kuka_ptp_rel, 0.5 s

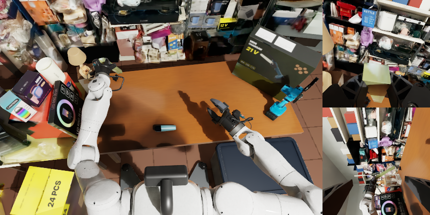R joints 0 10 -28 -121 159 11 23, 434 -225 281, 79 61 0, 0 0 -100, 89. L joints 41 -56 -62 -77 -69 28 34, 727 328 299, 95 13 -29, 20 -95 23, 28. Camera -28 1 1153, 47 1 -88, -1 -100 -2

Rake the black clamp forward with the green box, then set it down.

R: GRIP(89.5)
L: PTP_REL {A1 -4.25, A2 -4.57, A3 6.35, A4 11.96, A5 10.02, A6 -5.66, A7 -2.51}
L: GRIP(0.0)
